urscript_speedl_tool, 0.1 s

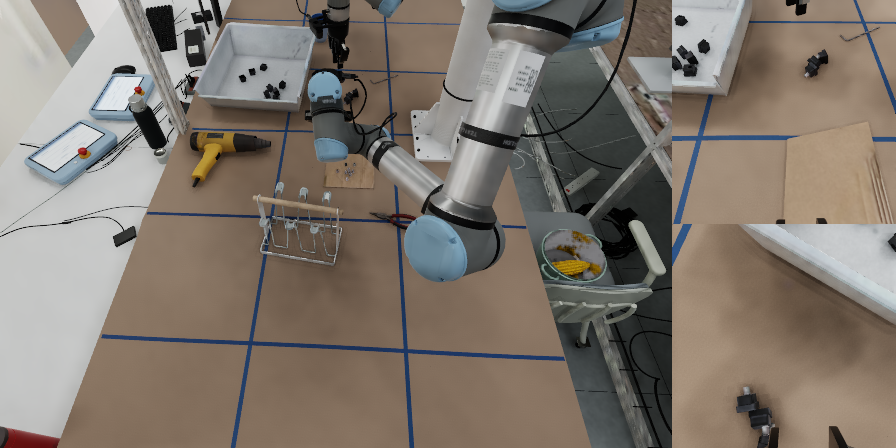R 8 856 1341, 0 100 1, -41 -1 91, 38. L -20 791 927, 2 81 58, 100 0 -4, 24. Camera 1000, 0 82 57, 100 0 0

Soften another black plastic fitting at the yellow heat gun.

speedl(in_tool([-0.075, -0.030, 0.136, 0.00, 0.00, 0.40]), a=5) # right
rq_move(143) # right
speedl(in_tool([-0.001, 0.003, 0.003, 0.00, 0.00, 0.00]), a=5) # left
rq_move(187) # left
